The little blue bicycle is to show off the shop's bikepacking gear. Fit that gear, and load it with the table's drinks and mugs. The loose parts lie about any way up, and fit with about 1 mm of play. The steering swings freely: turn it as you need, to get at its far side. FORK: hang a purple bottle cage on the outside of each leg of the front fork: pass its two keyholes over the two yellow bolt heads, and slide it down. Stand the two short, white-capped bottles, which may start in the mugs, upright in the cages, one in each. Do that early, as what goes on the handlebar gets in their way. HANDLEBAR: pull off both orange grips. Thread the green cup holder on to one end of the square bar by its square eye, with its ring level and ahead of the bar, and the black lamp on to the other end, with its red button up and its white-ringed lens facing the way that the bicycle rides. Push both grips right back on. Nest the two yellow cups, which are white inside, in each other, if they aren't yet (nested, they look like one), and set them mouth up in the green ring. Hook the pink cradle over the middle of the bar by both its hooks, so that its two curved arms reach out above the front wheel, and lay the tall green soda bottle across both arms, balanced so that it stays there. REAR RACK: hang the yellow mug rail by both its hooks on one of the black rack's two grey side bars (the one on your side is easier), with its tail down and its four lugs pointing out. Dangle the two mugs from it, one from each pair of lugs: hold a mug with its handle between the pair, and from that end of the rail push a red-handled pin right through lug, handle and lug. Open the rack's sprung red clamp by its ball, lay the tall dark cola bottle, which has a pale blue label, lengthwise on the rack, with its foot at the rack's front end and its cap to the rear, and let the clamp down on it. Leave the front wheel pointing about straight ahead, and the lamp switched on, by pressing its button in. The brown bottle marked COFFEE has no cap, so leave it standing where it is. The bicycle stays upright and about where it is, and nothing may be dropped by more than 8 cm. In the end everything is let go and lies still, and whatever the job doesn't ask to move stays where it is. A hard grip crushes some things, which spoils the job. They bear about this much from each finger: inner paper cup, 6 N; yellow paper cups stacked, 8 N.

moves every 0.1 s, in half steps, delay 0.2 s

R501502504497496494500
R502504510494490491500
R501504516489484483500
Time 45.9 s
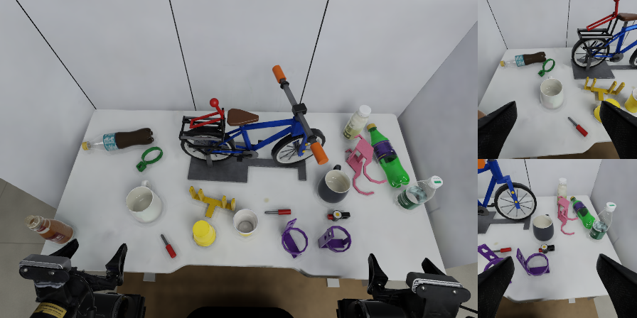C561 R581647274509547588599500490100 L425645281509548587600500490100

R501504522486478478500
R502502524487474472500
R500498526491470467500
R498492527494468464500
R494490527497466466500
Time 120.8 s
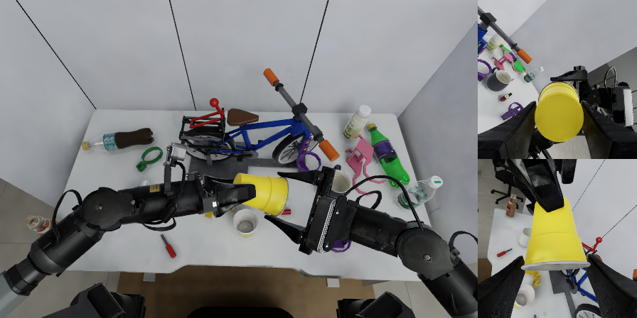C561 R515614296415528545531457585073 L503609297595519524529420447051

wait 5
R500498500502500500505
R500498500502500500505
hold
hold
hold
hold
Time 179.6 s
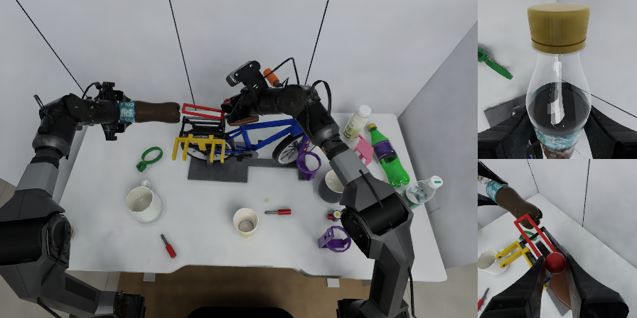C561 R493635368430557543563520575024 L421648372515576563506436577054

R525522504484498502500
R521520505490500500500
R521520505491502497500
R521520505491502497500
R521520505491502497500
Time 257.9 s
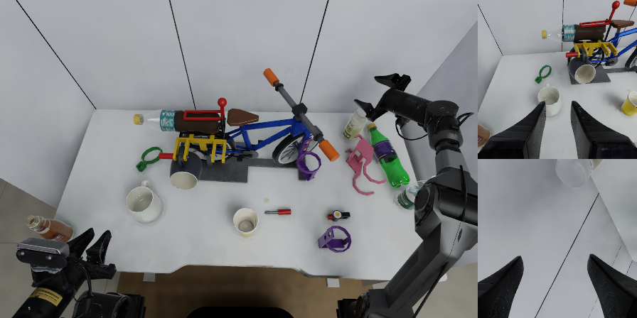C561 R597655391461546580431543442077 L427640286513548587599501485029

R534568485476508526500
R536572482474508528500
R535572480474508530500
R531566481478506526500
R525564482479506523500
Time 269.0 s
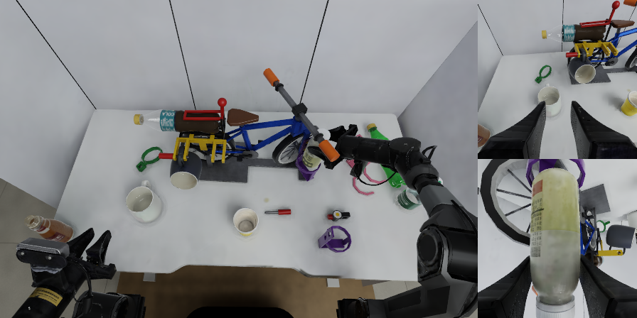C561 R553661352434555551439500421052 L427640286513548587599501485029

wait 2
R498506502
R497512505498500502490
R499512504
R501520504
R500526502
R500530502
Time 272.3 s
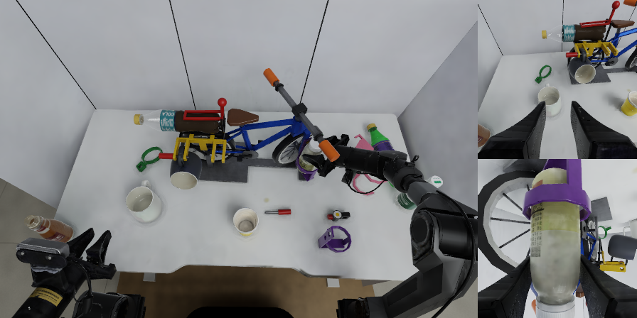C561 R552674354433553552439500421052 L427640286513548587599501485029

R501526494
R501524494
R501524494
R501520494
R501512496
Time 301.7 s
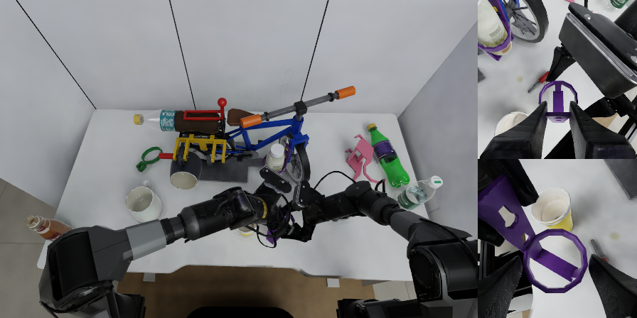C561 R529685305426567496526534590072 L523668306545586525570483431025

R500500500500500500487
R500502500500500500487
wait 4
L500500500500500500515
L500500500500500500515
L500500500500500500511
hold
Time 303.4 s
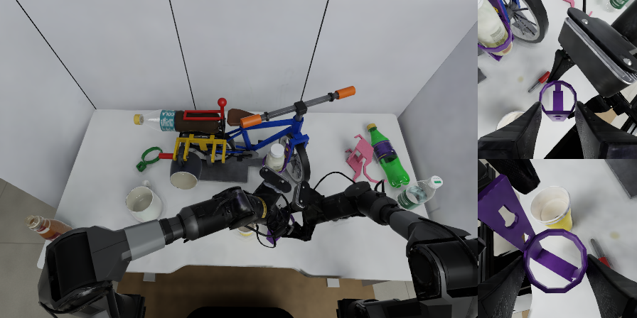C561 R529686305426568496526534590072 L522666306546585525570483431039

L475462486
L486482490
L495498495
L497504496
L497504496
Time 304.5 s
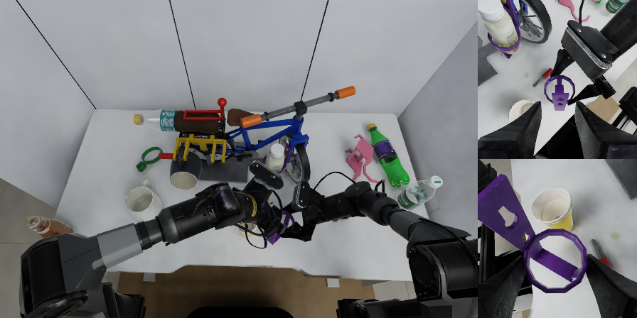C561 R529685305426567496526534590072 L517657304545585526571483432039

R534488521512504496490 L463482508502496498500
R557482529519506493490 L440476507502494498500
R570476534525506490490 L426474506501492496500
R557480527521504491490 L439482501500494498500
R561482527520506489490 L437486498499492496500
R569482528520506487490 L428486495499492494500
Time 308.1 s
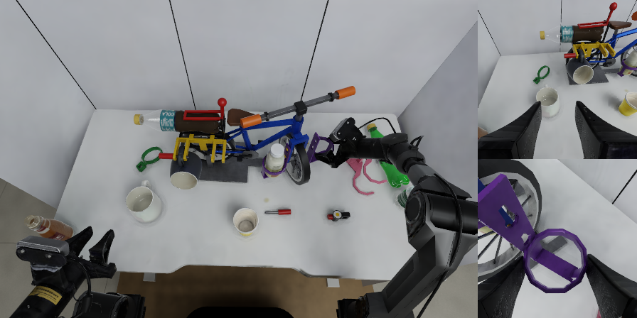C561 R565683363444570544564503576072 L427639286514548587599500484039

R482502503 L498506502
R486498504 L498506502
R493496507 L498506502
R497494509 L498504502
R499496508 L498502502
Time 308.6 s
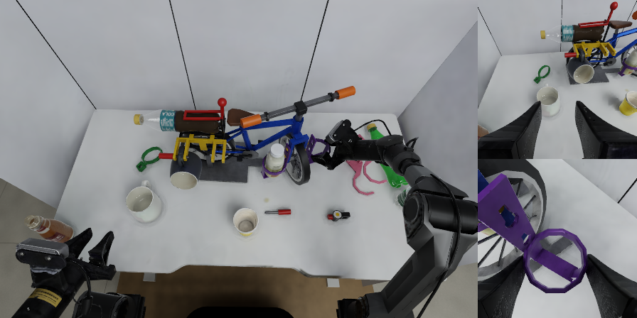C561 R563684362444570544564504576072 L427640286514548587599500484039

R499496508
R499496508
R499496506
R499498504
hold
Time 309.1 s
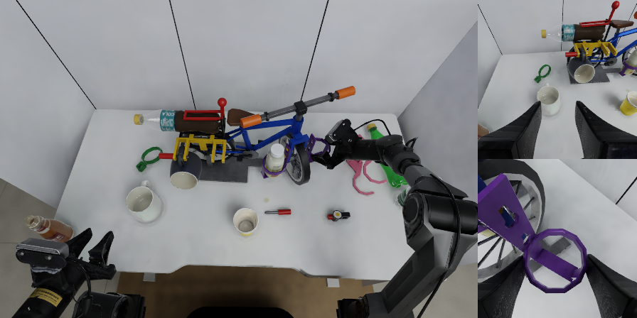C561 R563684363445570545565502576072 L427640286513548587599500485039

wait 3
R496500499
R491500497
R489500496
R489500496
R493500497
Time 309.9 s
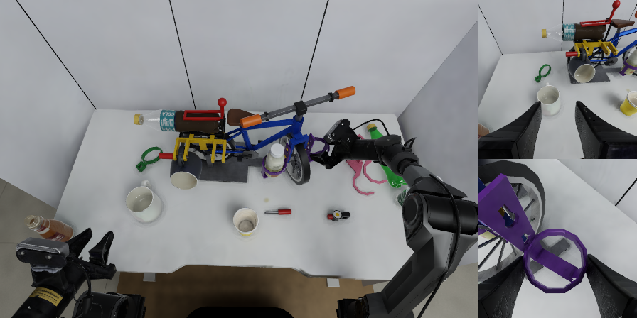C561 R562684363445570546565502576072 L427640286513548587599500485039

hold
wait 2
R498500500
R494500499
R491500497
R491500497
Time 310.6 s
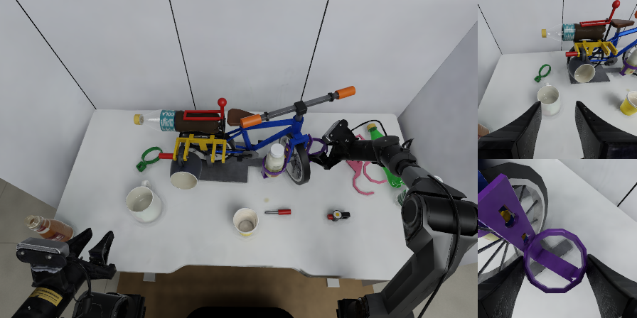C561 R560684363445570546565502576072 L427640286513548587599500485039

R491500497
R491500497
R493500497
hold
hold
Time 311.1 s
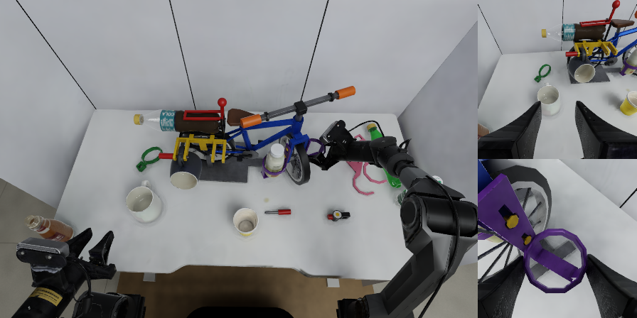C561 R559684362445570546565502576072 L427640286513548587599500485039

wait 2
R500504500
R500508502
R500510502
R502514500
R502518500
R502522498
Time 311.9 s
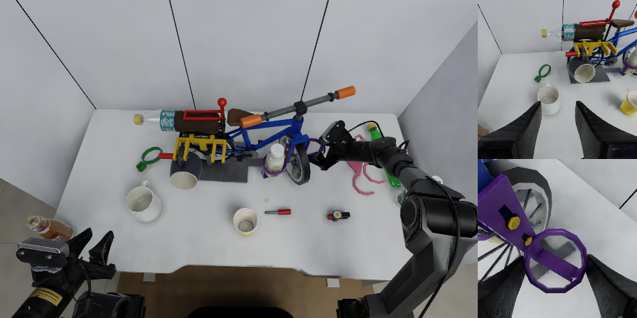C561 R559684362445569547565501576072 L427640286513548587599500485039

R502524498
R502526498
R500522498
R500518498
R502516498
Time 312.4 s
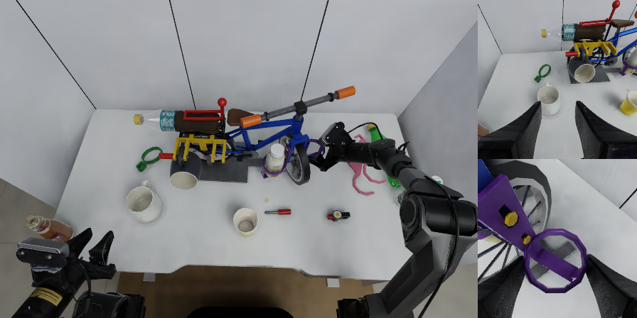C561 R559685362445569547565500576072 L427640286513548587599500485040

R502514498
R502514498
R502512498
R502508500
hold
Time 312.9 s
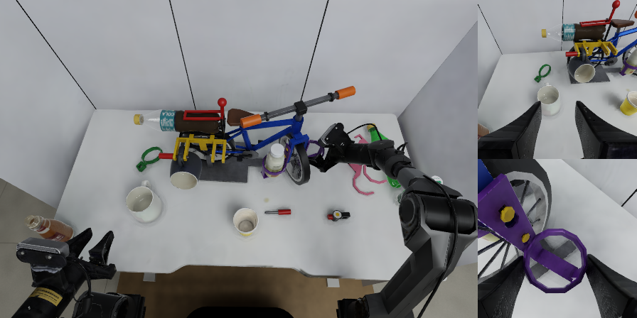C561 R559687362445570546565501576072 L427640286513548587599500485040

hold
hold
R500502500500498500524
R498502500500498500524
R498500500500498500516
R498496500
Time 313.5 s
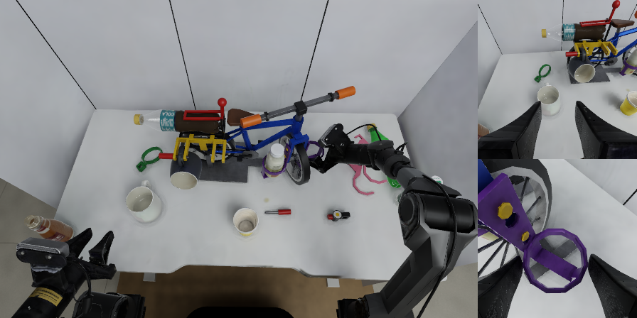C561 R559688362445570546565502576093 L427640286513548587599500485040

R500494500
R500496500
R500496500
R513480492
R525464482502502500500
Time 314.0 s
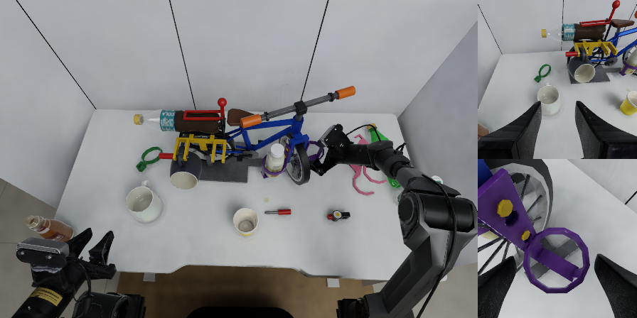C561 R558688362444570545565502576095 L427640286513548587599500485040

R538450472
R543444463
R530466469
R515484479
R504498489
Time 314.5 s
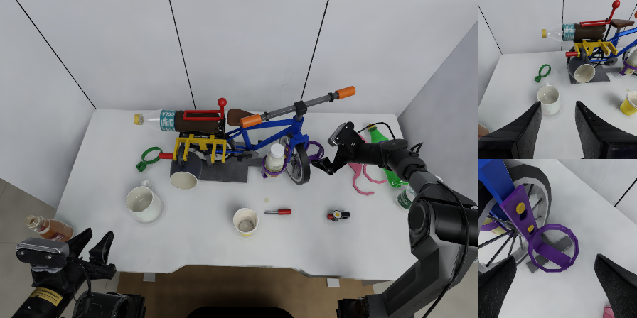C561 R564679358445569547565500576095 L427640286513548587599500485040

R503500491
R503500491
R503500491
R503500493
R504498497
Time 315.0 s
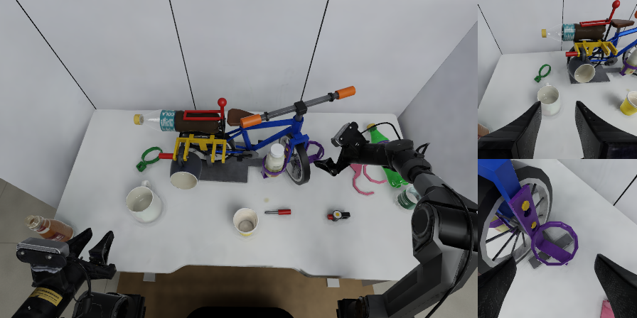C561 R565679357445569546565501576095 L427640286513548587599500485040

hold
hold
hold
hold
R518494499500506500500
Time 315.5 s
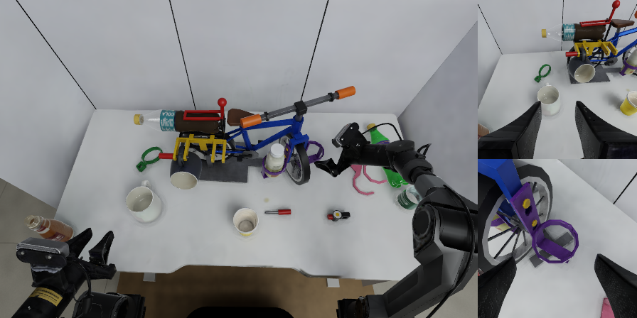C561 R565679357445569546565501576095 L427640286513548587599500485040

R538488498500514500500
R559480491500524500460
R572476485500530500460
R557482489502522500466
R560482484502524498486
R565478478502528498500
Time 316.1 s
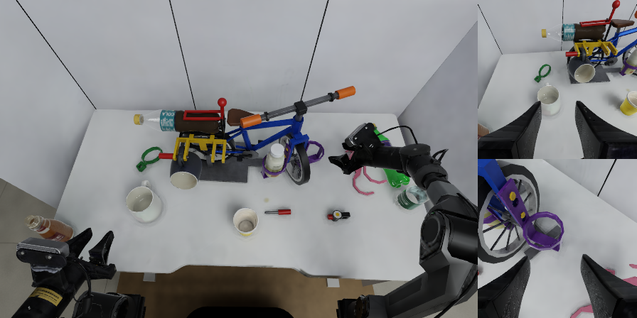C561 R575674354451569553575502566050 L427640286513548587599500485040

R571476475500530498500
R574474470500532498500
R576474466502534498500
R569476465502532498500
R569476463502532498500
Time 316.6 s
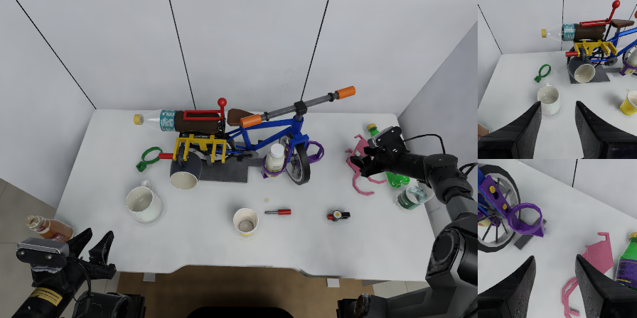C561 R589669348462569562586502550047 L427640286513548587599500485040

R571474461502534498500
R565478461502532498500
R566478459502532498500
R568478455502534498500
R564480459502532498500
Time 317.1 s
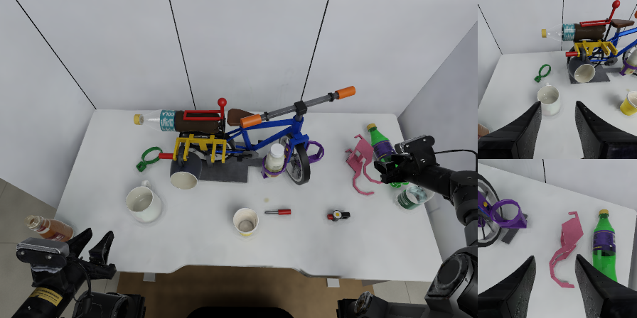C561 R600664340475568569594501533047 L427640286513548587599500485040

R564482456502532498500
R565482451502534498500
R560486454502530498500
R561488452502532498500
R563492448502534498500
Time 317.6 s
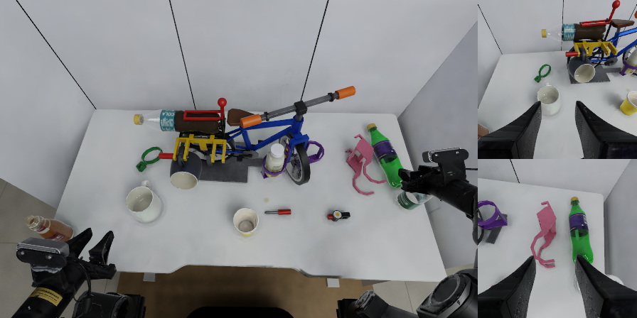C561 R614659329493568573600501509047 L427640286513548587599500485040

R555494453500530498500
R552500459499528496500
R548504468499524496500
R544508473500522498500
R537506478500518498500
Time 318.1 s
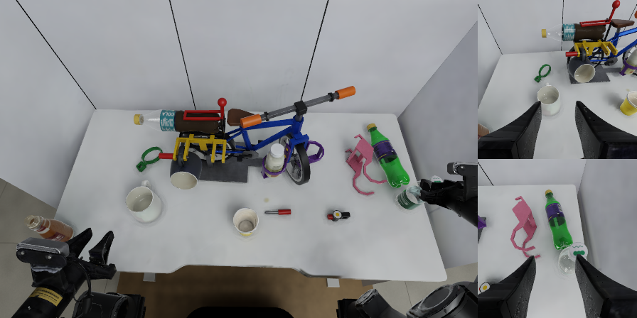C561 R624658320507568573599500490047 L427640286513548587599500485040

R529508491500514498500
R521512503500510498500
R518514509500506498500
R516516512
R515520516500504500500
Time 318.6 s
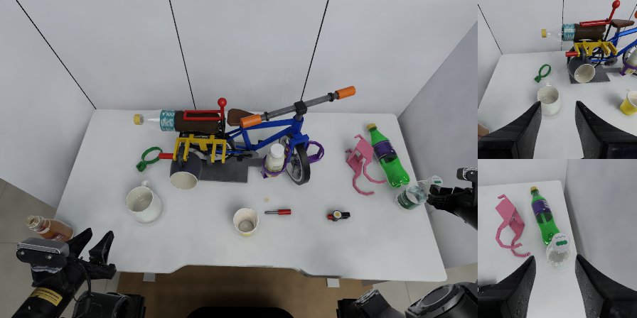C561 R629659317514568572598499482047 L427640286513548587599500485040

R513520518
R510518515
R508514511
R507510507
R507508507
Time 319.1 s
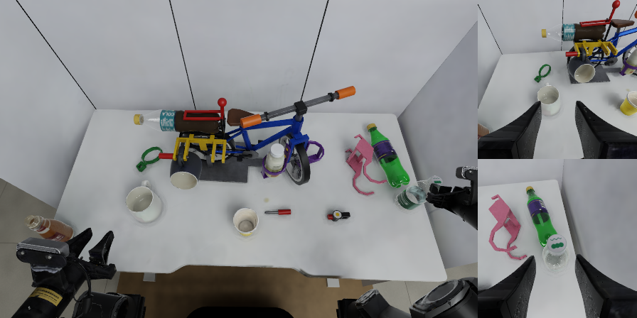C561 R630661319515568572598499480047 L427640286513548587599500485040

R505508507
R505508507
R505506505
R505502503
R502500502
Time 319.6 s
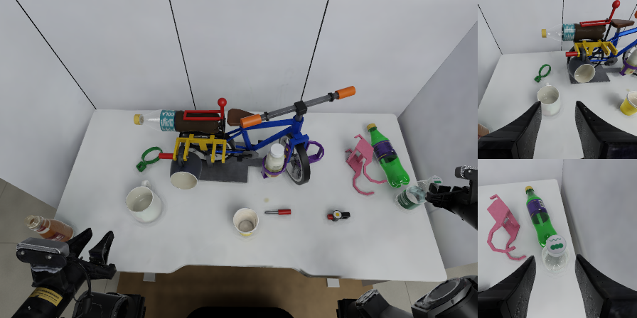C561 R631662319515568572598500480047 L427640286513548587599500485040

hold
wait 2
R502508512
R505520521
R506524527502500502500
R508522525
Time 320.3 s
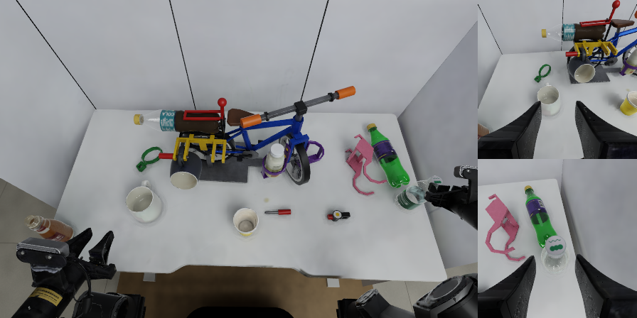C561 R631664321515568572598500480047 L427640286513548587599500485040

R506518523
R504510515
R504508512
R504506512
R504508514
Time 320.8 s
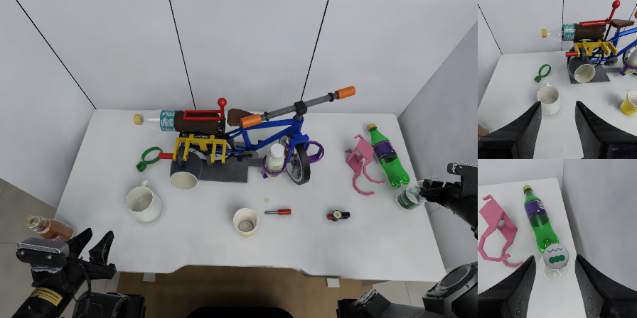C561 R632668325514568572598501480047 L427640286513548587599500485040

R504508515
R504506515502500500500
R504502512
R503498508
R503494506
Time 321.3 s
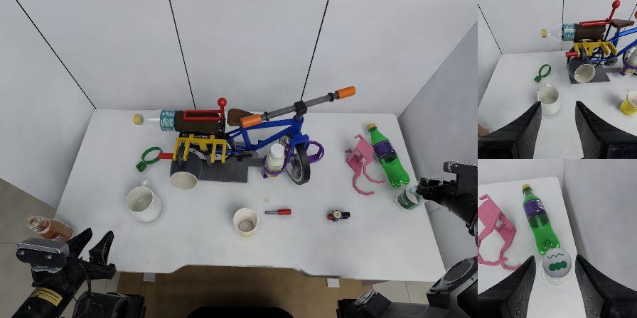C561 R632671328514568572598502480047 L427640286513548587599500485040

R503494504
R502494502
R502494502
R502496502
R502496502502500500470
R502498502500500500470
R500498500500500500485
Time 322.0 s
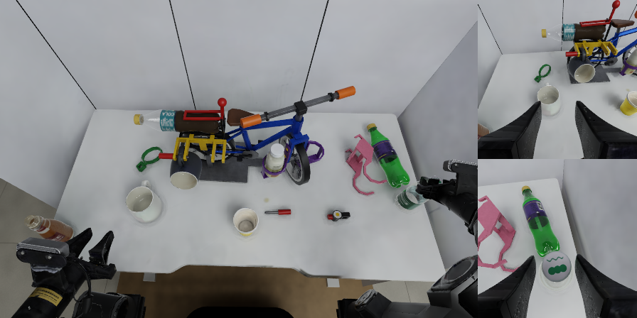C561 R632671328514567573598501480033 L427640286513548587599500485040

R502498500500500500486
R502500500500500500486
R500500500500500500486
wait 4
R502488500
R502478500
R502470500
R498460502
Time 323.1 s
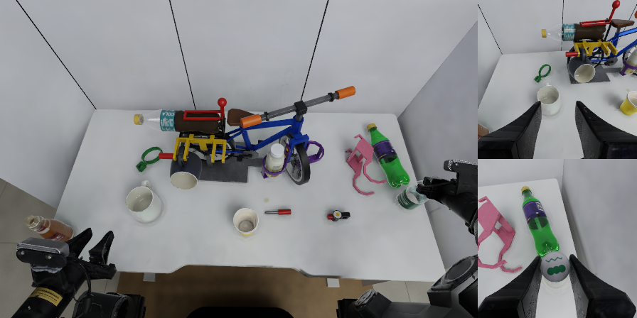C561 R632671328514568572598501480031 L427640286513548587599500485040

R498452502
R498446502506500497490
R496446503505500495490
R496448503503500495490
R494450501503498493490
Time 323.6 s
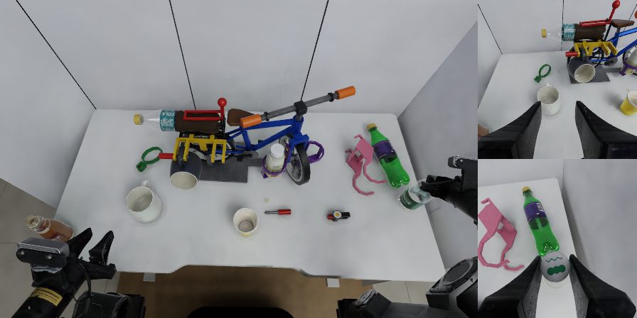C561 R633666328514569571598502480031 L427640286513548587599500485040

R492452501503496493490
R488450500501494492490
R488448500501494492490
R480440501496492488490
R472432502494488485490
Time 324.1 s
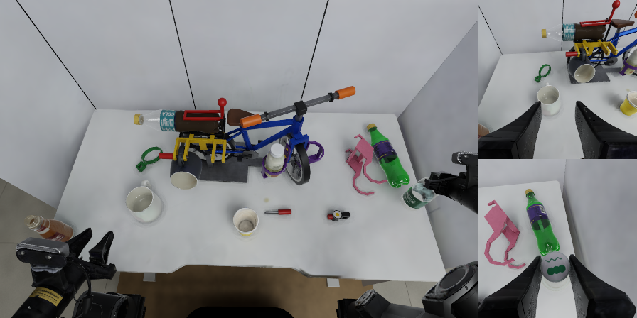C561 R631661327513571569598499482031 L427640286513548587599500485040

R453418509491482481490
R439410514490480477490
R427410524493478479490
R420414531495478481490
R423428538498478486490
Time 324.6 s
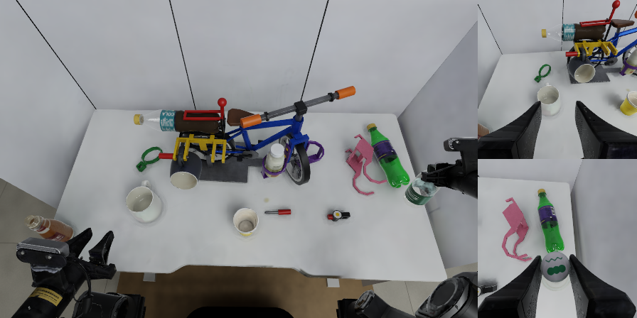C561 R621649330511576564599488497031 L427640286513548587599500485040

R425440540501478492490
R442452533503484493490
R443462537501484496490
R440470544502482498490
R448474541502484500490
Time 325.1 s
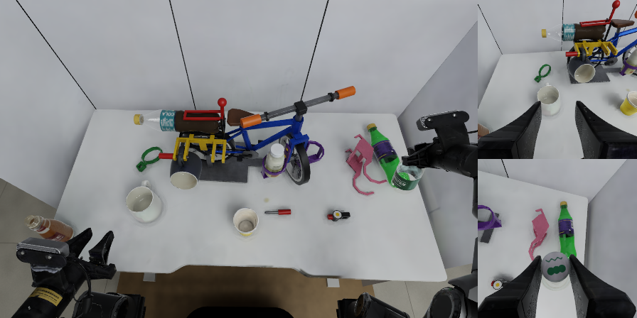C561 R606641338505578562598484513031 L427640286513548587599500485040

R444476541502482502490
R438476544502482502490
R444476541504484501490
R440478542505484505490
R436478544505484505490
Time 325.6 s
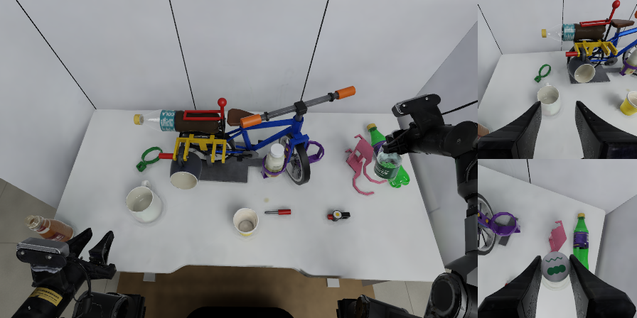C561 R593639346494580560596487526031 L427640286513548587599500485040

R441478540507486507490
R434476541507486509490
R428476542508486511490
R433476537508488511490
R429476536508488513490
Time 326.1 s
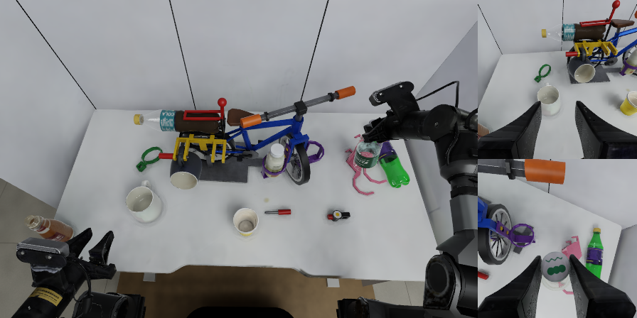C561 R582639353486580558593490536031 L427640286513548587599500485040

R425478536508488515490
R440476530508490513490
R443478525508492513490
R445476523508494513490
R460476516507496509490
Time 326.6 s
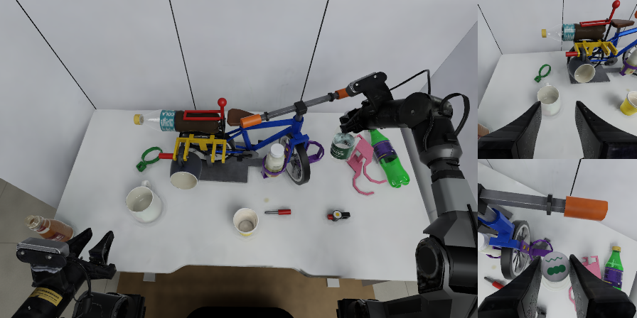C561 R568639360474578557590498544031 L427640286513548587599500485040

R464478516509496509490
R466478515509496509490
R466482517509498509490
R468484517511498508490
R478480516511500508490
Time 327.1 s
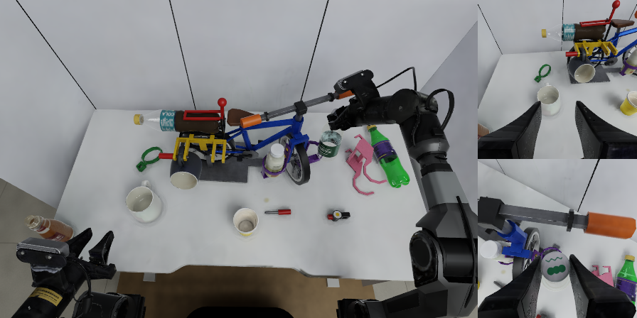C561 R561641362469578555588502548031 L427640286513548587599500485040

R488486512511502506490
R491492507509502505490
R493496505509500503490
R493498505509500503490
R495498505509500503490
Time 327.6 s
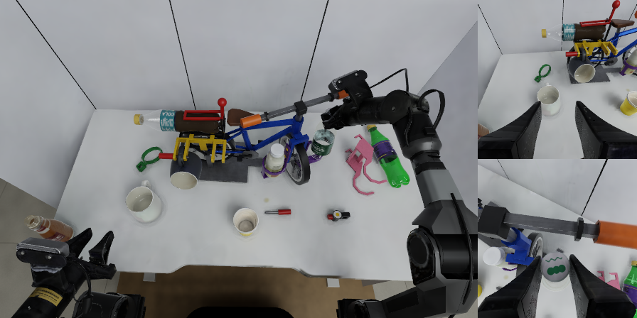C561 R559642364467576556588503548031 L427640286513548587599500485040

R495496505509500503490
R495490505509500503490
R495484505509502503490
R495482505509502503490
R495482505509502503490
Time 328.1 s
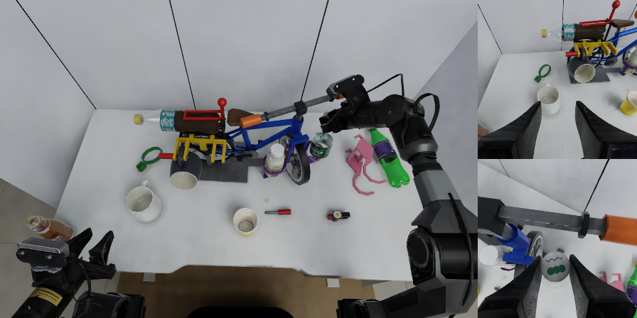C561 R559645364467576556588503548031 L427640286513548587599500485040

R496480503509502503490
R496480503509502503490
R496482503507500503490
R498484500
R498486498
